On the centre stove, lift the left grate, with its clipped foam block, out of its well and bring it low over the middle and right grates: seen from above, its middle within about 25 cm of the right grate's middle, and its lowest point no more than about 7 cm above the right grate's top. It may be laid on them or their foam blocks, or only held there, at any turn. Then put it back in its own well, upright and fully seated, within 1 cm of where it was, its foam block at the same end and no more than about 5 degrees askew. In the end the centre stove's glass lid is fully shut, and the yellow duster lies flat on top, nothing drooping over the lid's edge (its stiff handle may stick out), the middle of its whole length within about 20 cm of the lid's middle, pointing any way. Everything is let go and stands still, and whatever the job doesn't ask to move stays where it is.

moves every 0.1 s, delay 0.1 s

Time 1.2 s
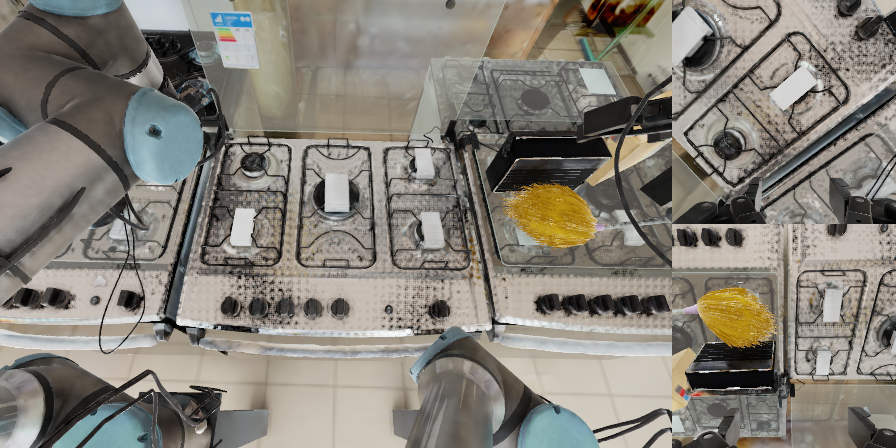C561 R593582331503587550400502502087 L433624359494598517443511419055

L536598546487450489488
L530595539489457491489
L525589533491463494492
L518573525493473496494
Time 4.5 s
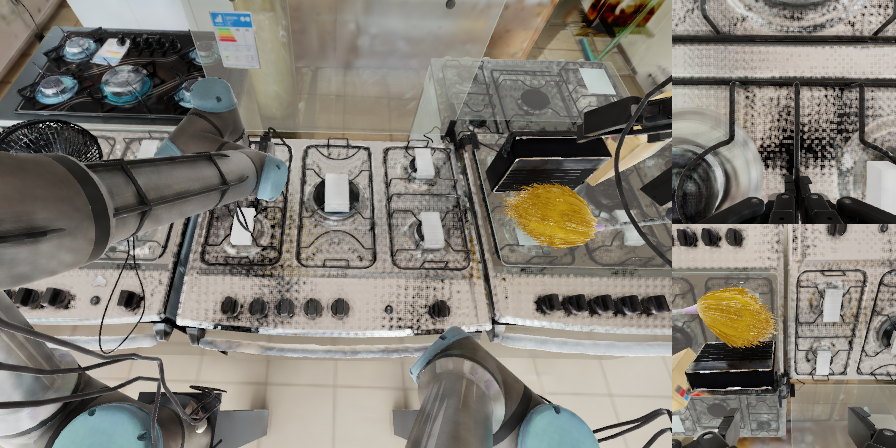C561 R593582331503587550400502502087 L445684376500600500499500400006

L499502498499500500493
L499502498499500500493
L499501498
L499492498
L499482498
L501463498
L504445501
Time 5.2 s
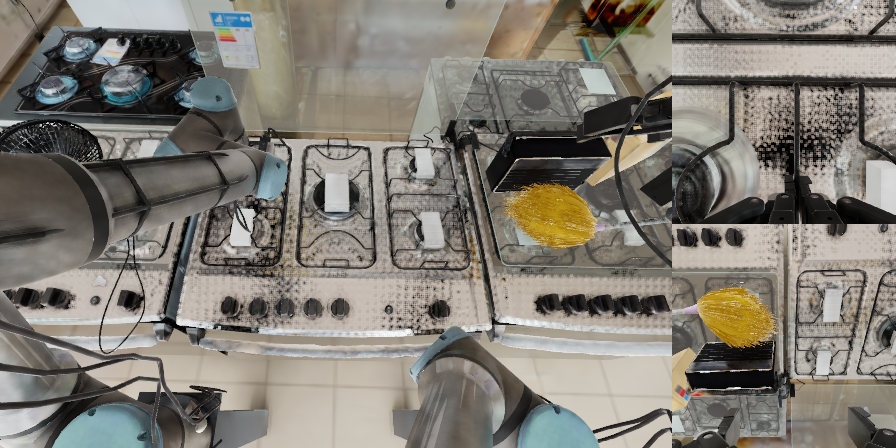C561 R593582331503587550400502502087 L445682375499600499499499400006

L520442501
L535444501
L559459500
L578472500
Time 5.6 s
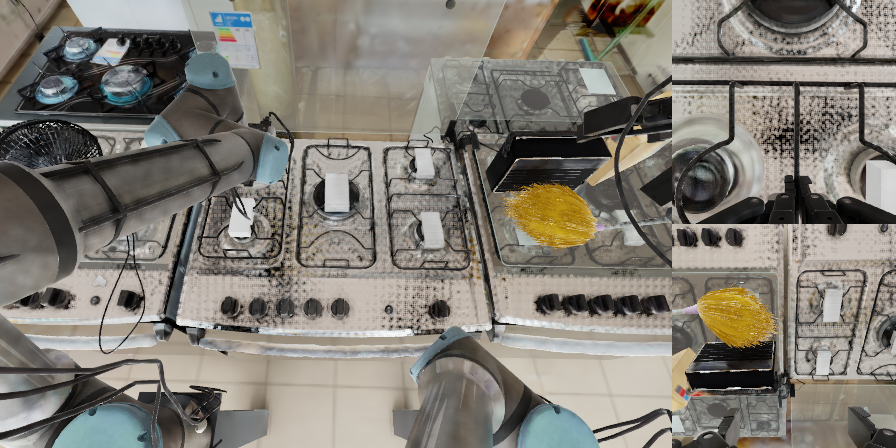C561 R593582331503587550400502502087 L450669375499600499499499400006

L593484500
L602491500
L606496500
L609498500
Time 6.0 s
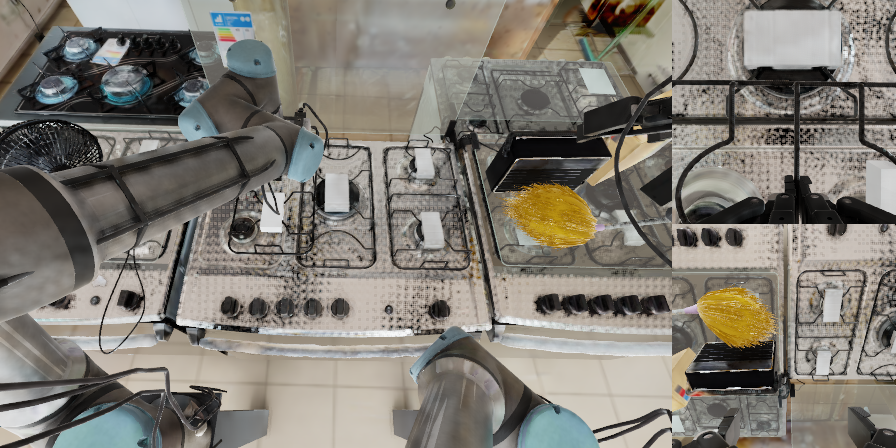C561 R593582331503587550400502502087 L472666375499600499499499400006

L609498500
L610499500
L602499499
L594499499
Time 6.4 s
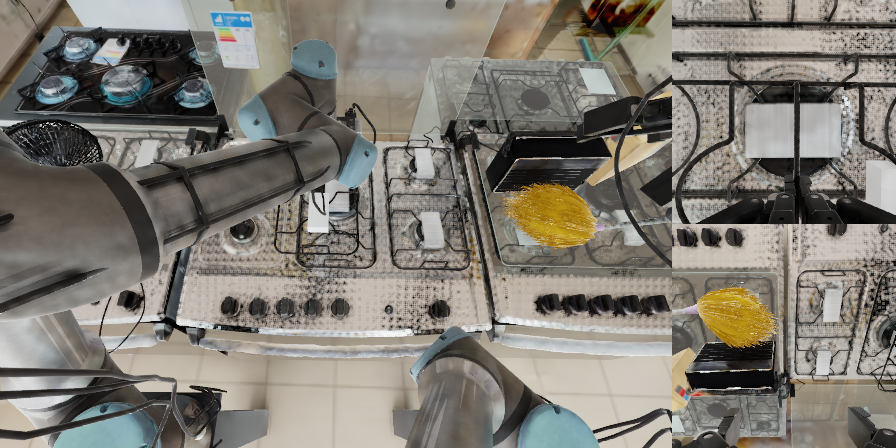C561 R593582331503587550400502502087 L498666375499600499499499400006

L575499499
L559499499
L541499499
L529499500
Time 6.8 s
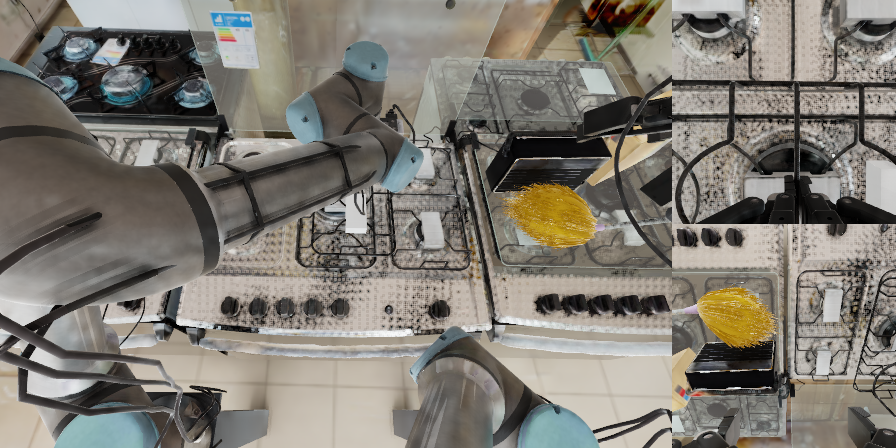C561 R593582331503587550400502502087 L515666375499600499499499400006

L518499500
L511499500
L506499500
L503499500
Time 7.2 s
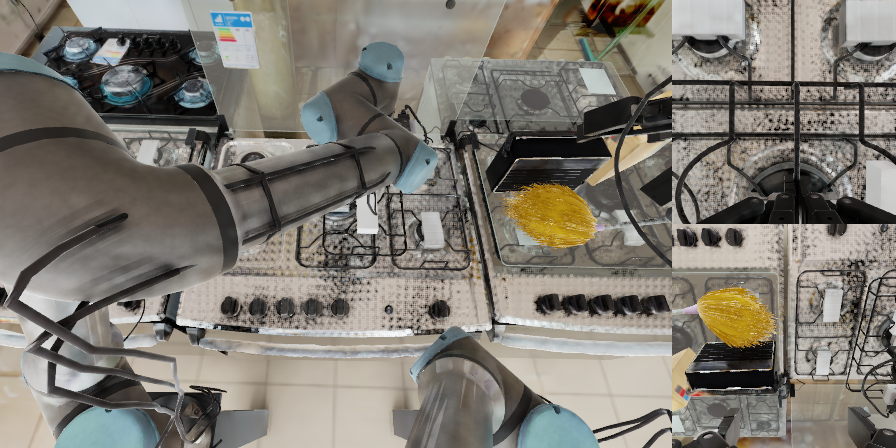C561 R593582331503587550400502502087 L519666375499600499499499400006

L502499500
hold
hold
hold
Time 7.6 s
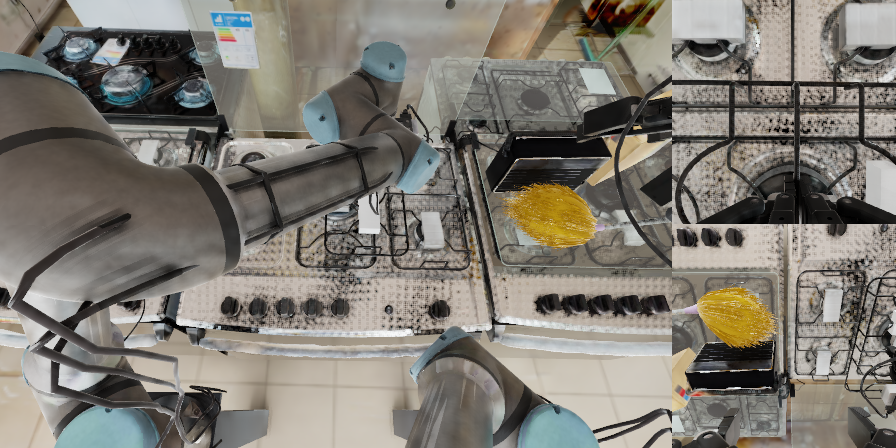C561 R593582331503587550400502502087 L520665374500600499499499400006

hold
L489500500
L478500500
L455500500
L434500500
L416500499
L403500499
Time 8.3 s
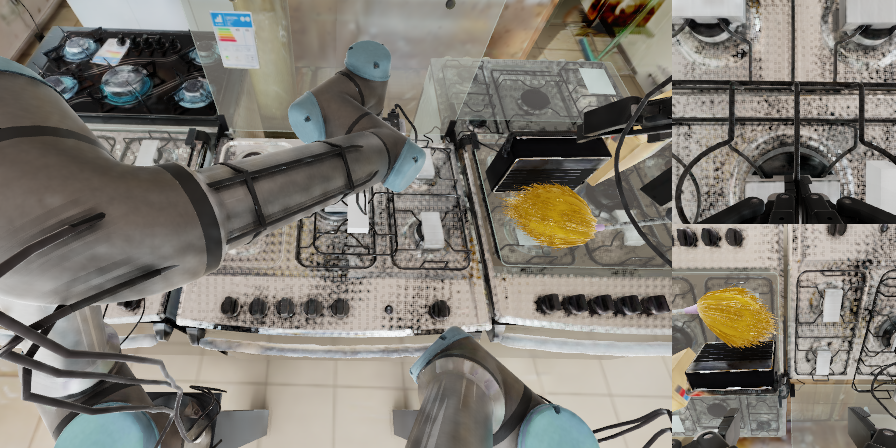C561 R593582331503587550400502502087 L509665375500600499499499400006

L395500499
L391500498
L389500498
L388500498
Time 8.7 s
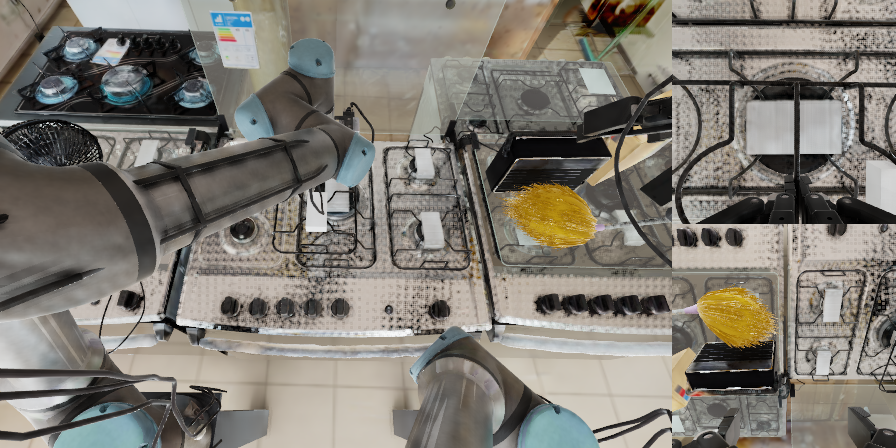C561 R593582331503587550400502502087 L484665375500600499499499400006

L389502497
L390503497
L407515497
L423527497
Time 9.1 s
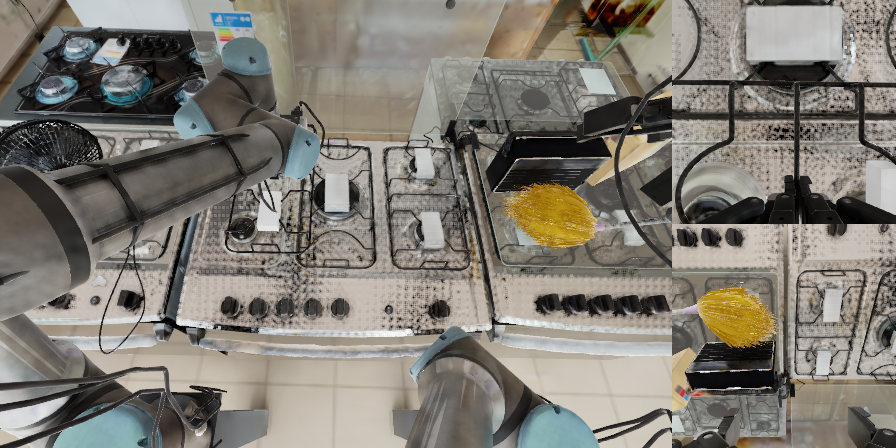C561 R593582331503587550400502502087 L458666375500600500499500400006

L448540498
L468549498
L482549498
L491544498
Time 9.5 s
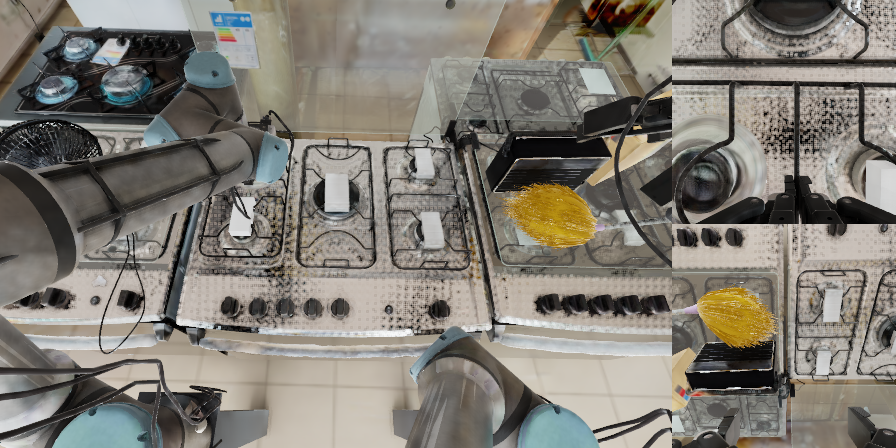C561 R593582331503587550400502502087 L446675375500600500499500400006

L495534498
L497526498
L497517498500500500523
L498511498500500500523
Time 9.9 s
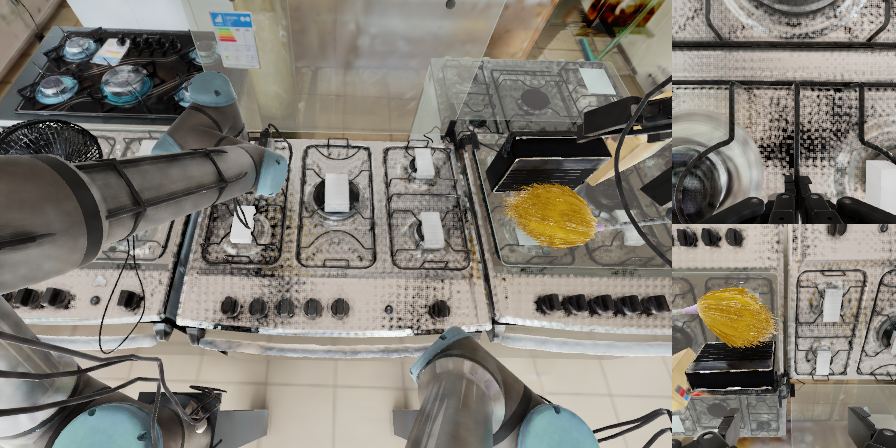C561 R593582331503587550400502502087 L446682375500600500499500400006

L498507498500500500523
L498504498500500501523
L498503498500500501519
L498503498
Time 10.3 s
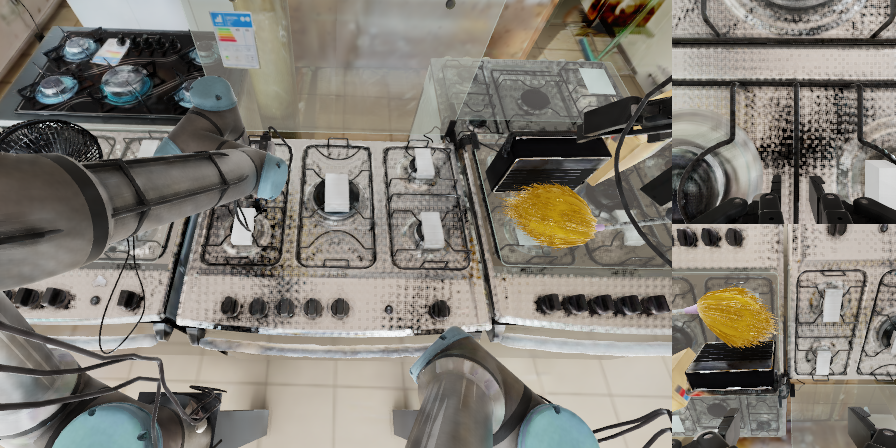C561 R593582331503587550400502502087 L445683375500600500499500400029

L499502498
L499502499
L500501499
hold
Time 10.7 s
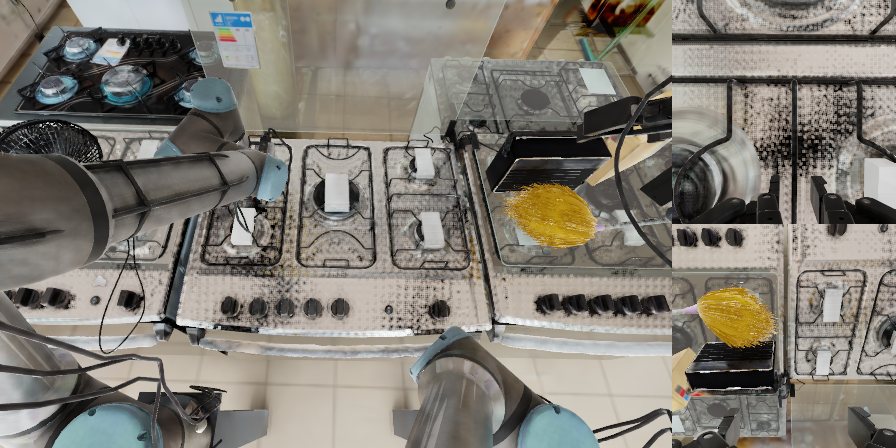C561 R593582331503587550400502502087 L445684375499600500499500400029

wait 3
L500488501
L500477501
L501454502500500499507
L503432505502500499507
L508415513504500499512
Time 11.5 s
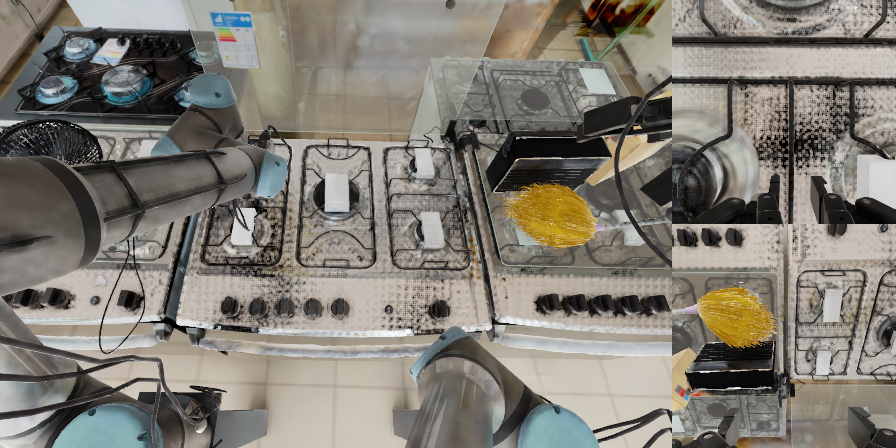C561 R593582331503587550400502502087 L445678375499600500499500400029

L512403519506500500512
L521399532510500500512
L528397542514500500508
L535398551517500500509
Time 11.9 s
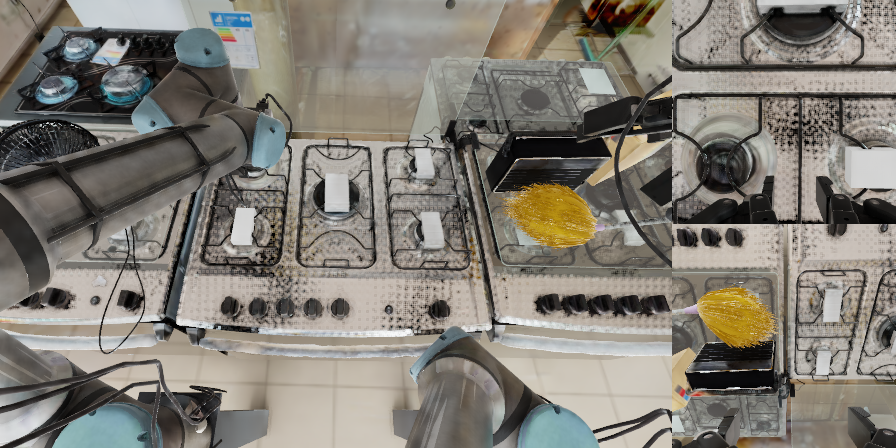C561 R593582331503587550400502502087 L449656380499600505499505400041

L539398558519500500506
L542399562521500500507
L544399564521500500505
L544399565522500499508
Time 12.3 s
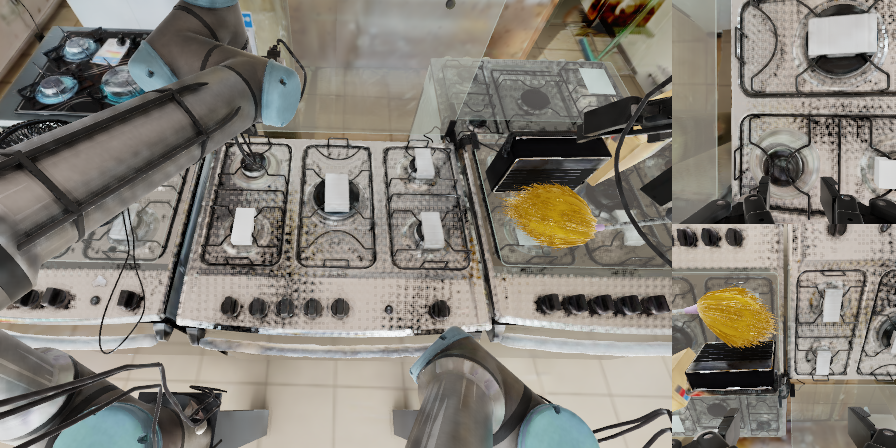C561 R593582331503587550400502502087 L458632394499598521499521402047

L545401565522499499506
L545401565522499499508
L545401565522500500506
L544405565521500500506
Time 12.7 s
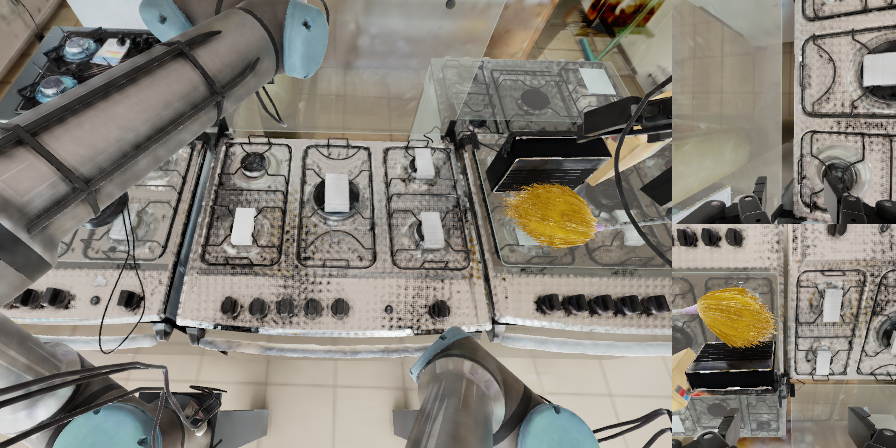C561 R593582331503587550400502502087 L469609410500592538499538408053

L543408566520500500500
L536433567517500500496
L530457569514500500495
L520487564510500500487
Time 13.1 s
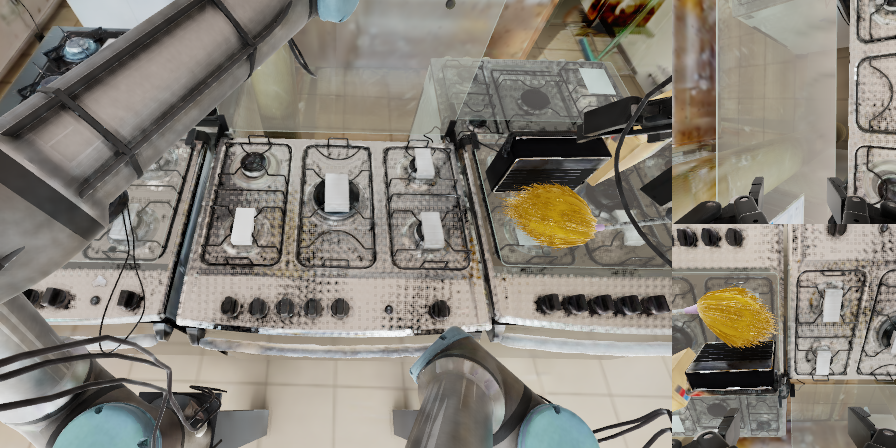C561 R593582331503587550400502502087 L479590426500585552499552415057

L512509560507500500486
L506520550504500500485
L502524542502500500488
L500520531501500500490
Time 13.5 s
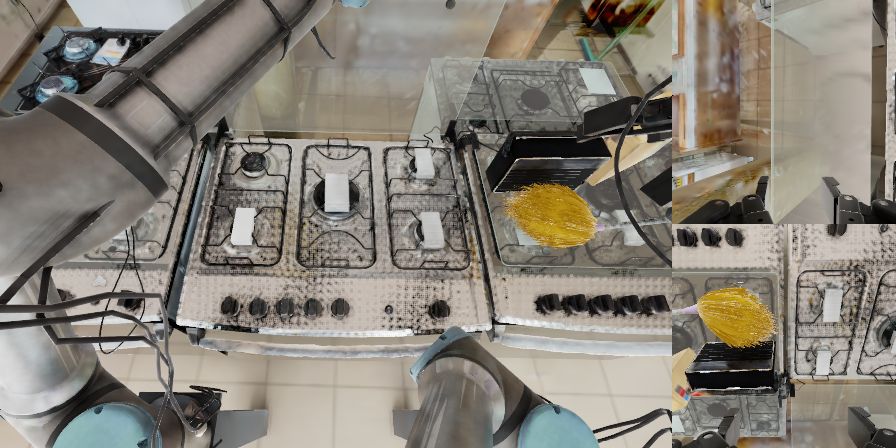C561 R593582331503587550400502502087 L482592439500582557499557418043

L500515522501500500495
L499509514
L499504508
L499501505
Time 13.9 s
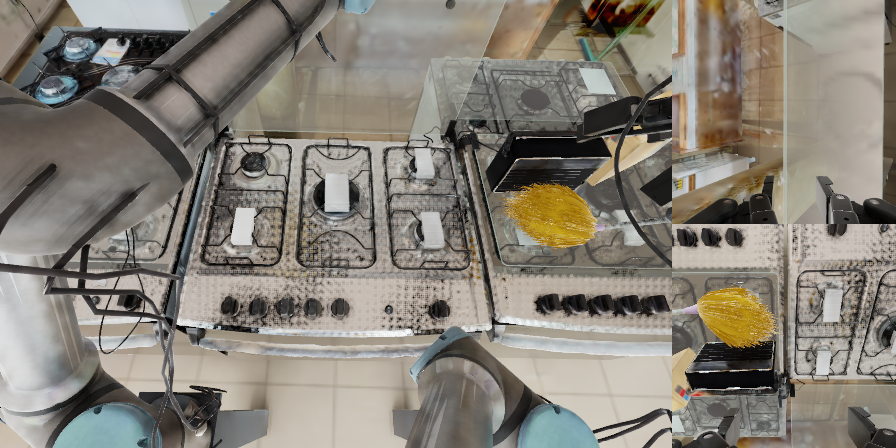C561 R593582331503587550400502502087 L483596444500582557499557418038

L499499503
L499499502
hold
hold
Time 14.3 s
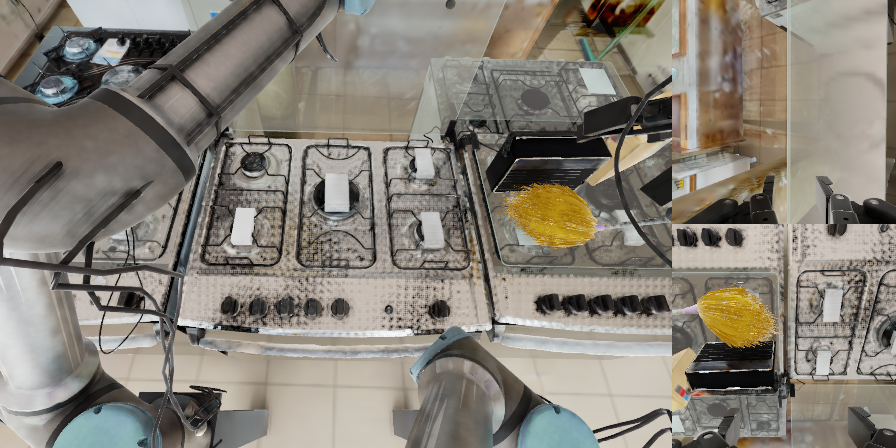C561 R593582331503587550400502502087 L482596445500582557499557418038

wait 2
L500499488
L500498477
L500497458501500500493
L501497441501500500493
L501497429501500500489
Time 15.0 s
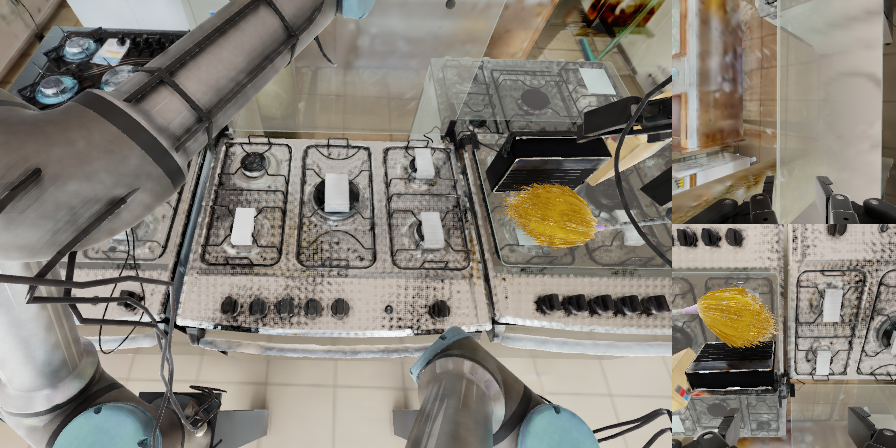C561 R593582331503587550400502502087 L482595439500581558499558419038

L501499421501500500489
L501503417501500500490
L501506415501500500494
L500509411502500500495
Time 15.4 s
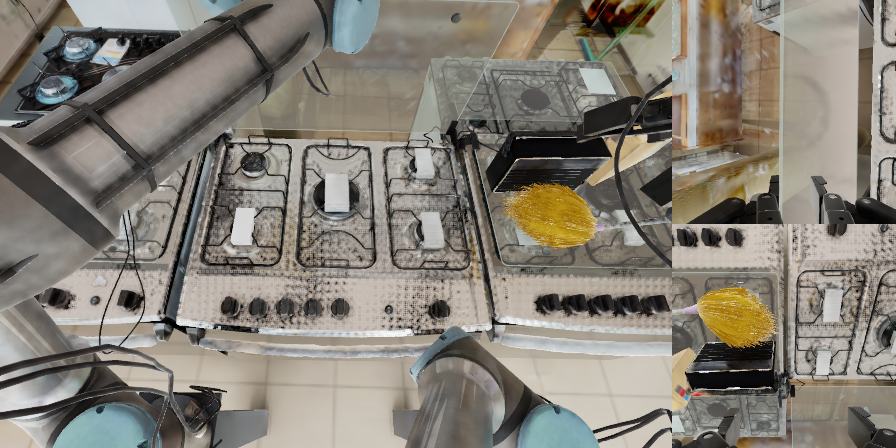C561 R593582331503587550400502502087 L482594421500581559499559419027

L500512407
L500520402503500500500
L500527398503500500500
L500537397504500500500
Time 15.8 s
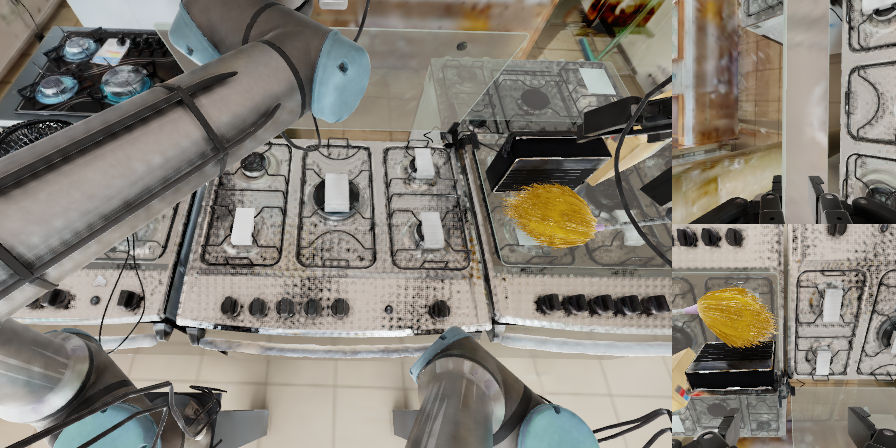C561 R593582331503587550400502502087 L482596398500579561500561421025

L499544397504500500500
L499552400504500501500
L498558403503500501500
L498565408503500501500
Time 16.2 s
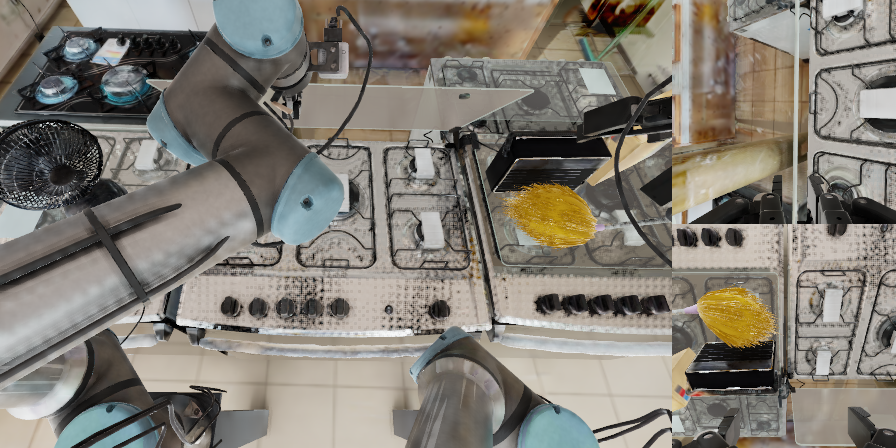C561 R593582331503587550400502502087 L482607374500577563500563423025

L498569412503500500500
L498575417504500500505
L498580421504501500505
L498585428504501500509
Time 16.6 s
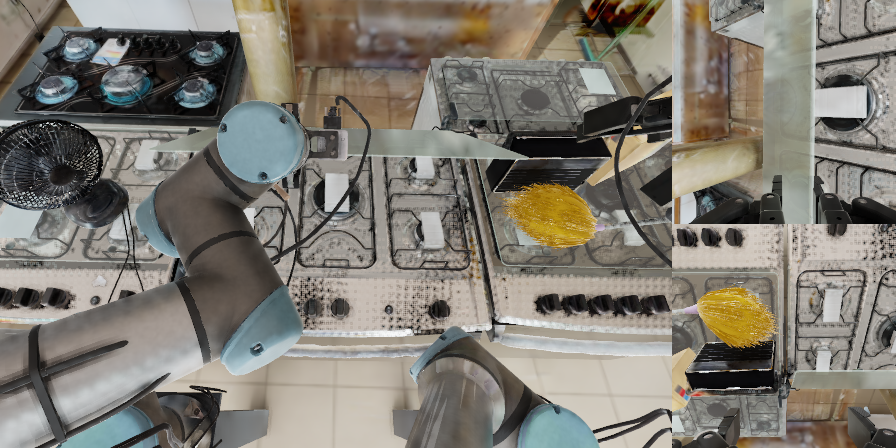C561 R593582331503587550400502502087 L482624353500576565500565424025

L498589433504501500509
L498592441504500500512
L498593447504500500509
L497589457504500500513
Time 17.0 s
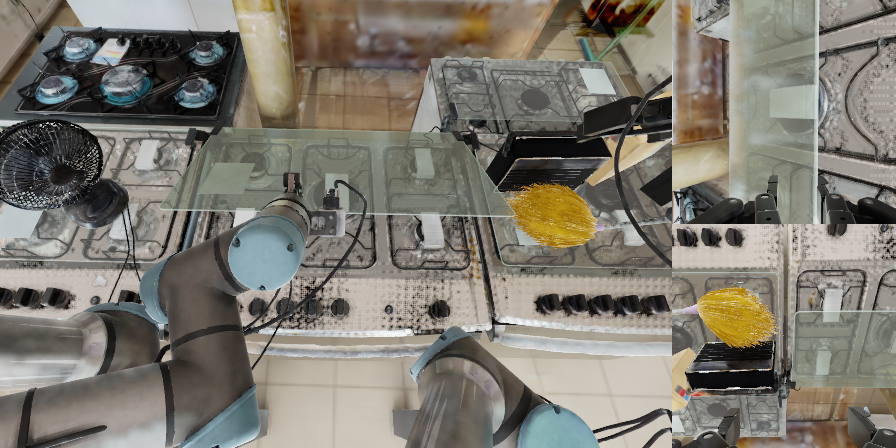C561 R593582331503587550400502502087 L482645337500574568499568426034

L497584464503500500511
L497573473503500500511
L497564480503500500508
L497552486502500500507
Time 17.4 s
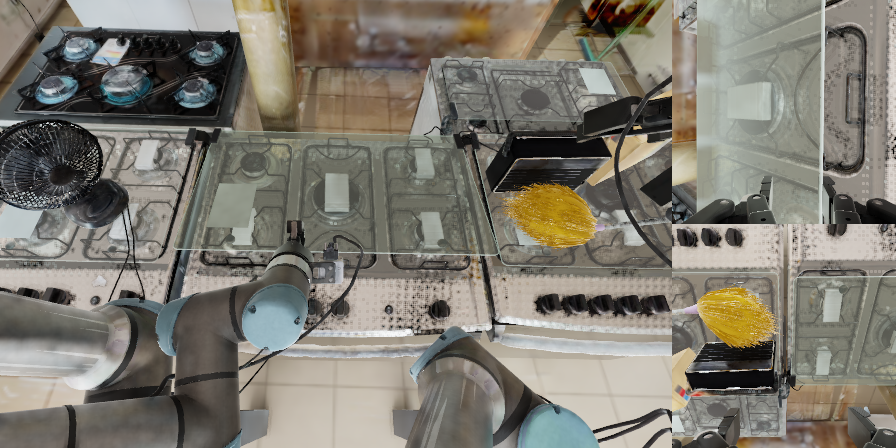C561 R593582331503587550400502502087 L482665329500572569500569428045

L497543490
L497532493
L497524495
L497516497
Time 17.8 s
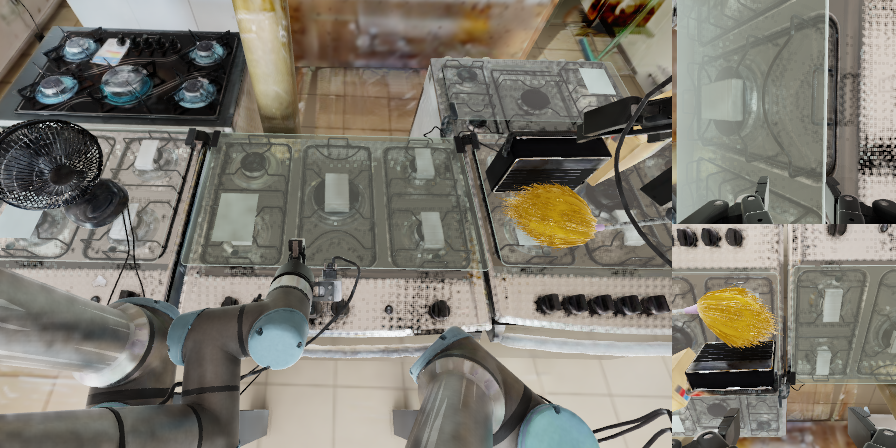C561 R593582331503587550400502502087 L482674326500571570500570429049

L498509499
L498505499
L498503499
L498502499
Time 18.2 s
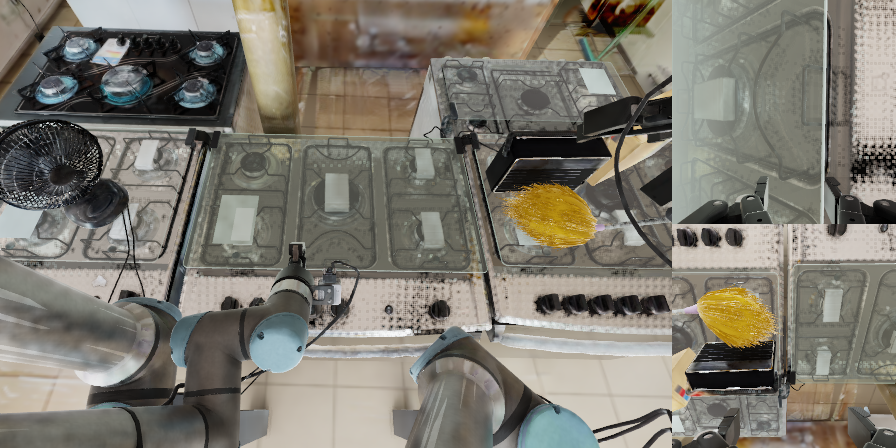C561 R593582331503587550400502502087 L482676326500571570500570429048

L498502499
L498501500
hold
hold
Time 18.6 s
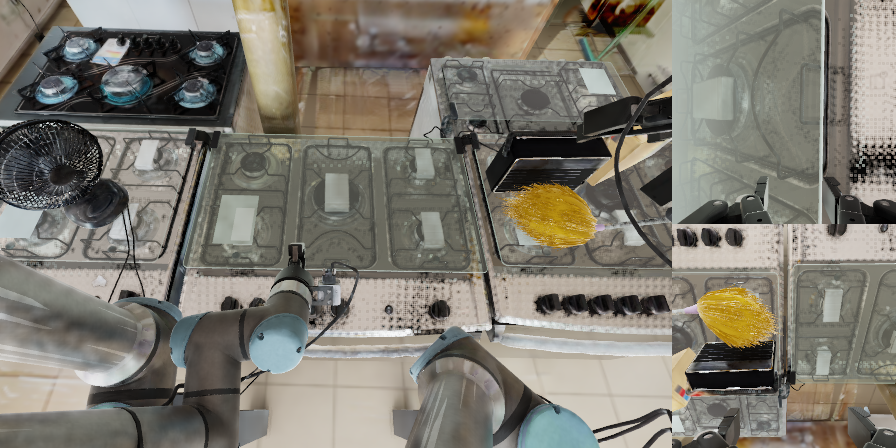C561 R593582331503587550400502502087 L482677326500571570500570429048

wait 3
R509505502499495499500 L500493493
R519510503498490497500 L500485485
R541521508495478494489 L497470475
R560530511492468492489 L494457467
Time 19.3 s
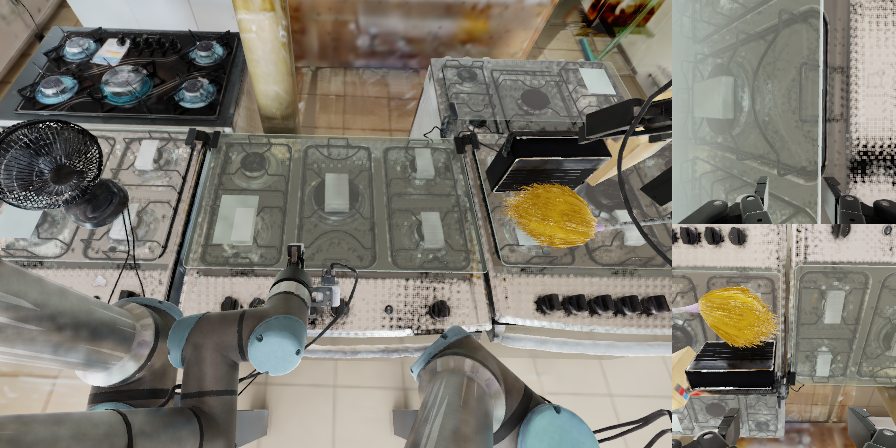C561 R595584332502587549400504496087 L481675324500571570499570429048

R579539514489458489481 L483442468497500500505
R592546516488451488481 L474430471494500500505
R600551517487447487480 L464422476492500500507
R605554517487444487483 L457418479490500500507
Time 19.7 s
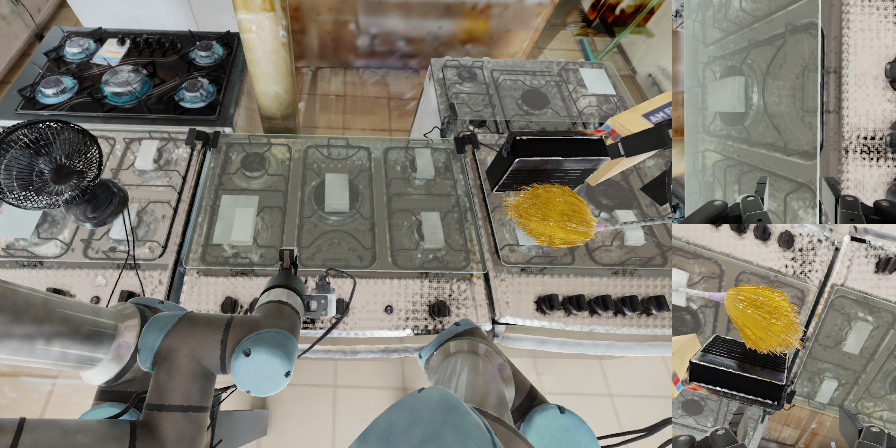C561 R614593336494592540408511461071 L477661317499573568499568427051

R604559517486443486481 L455419482490500499507
R602564517486442486484 L456422484490500499505
R596573516486443486484 L463435488492500499505
R590581516486443486487 L470448490494500500500
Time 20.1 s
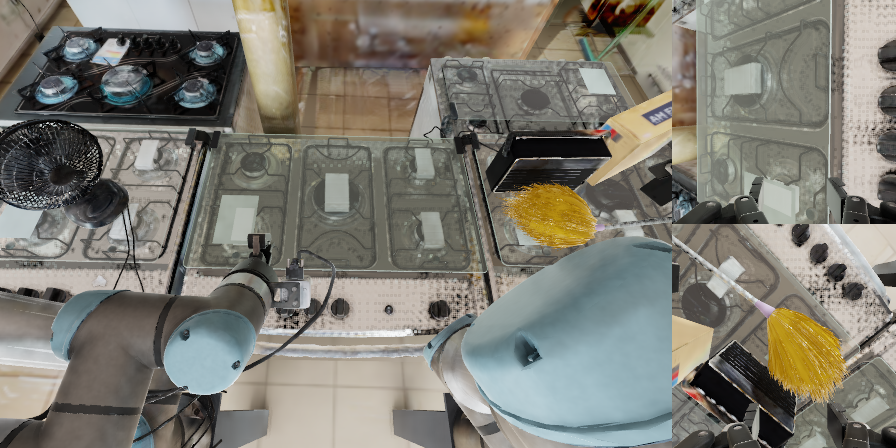C561 R639607340490596524438513422054 L467642313500578562499562422056

R579591515487445486488 L478463493496500500500
R569599514487447487490 L485474495497500500500
R554598512488452488493 L491483497
R542596510489458490494 L495489498
